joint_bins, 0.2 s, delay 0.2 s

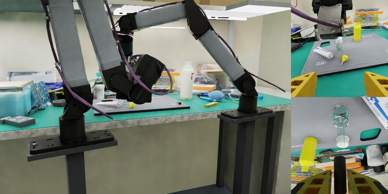R joints 56 130 119 -69 35 -106, 344 34 131, 55 -20 -81, 35 94 0, 16. L joints -97 83 9 42 -79 -25, 135 89 112, 95 -29 -10, -30 -95 -10, 58. Camera -582 382 238, 89 -42 -19, -43 -90 -1

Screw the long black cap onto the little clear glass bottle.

129 129 125 131 130 128 8 128 128 128 128 128 128 154
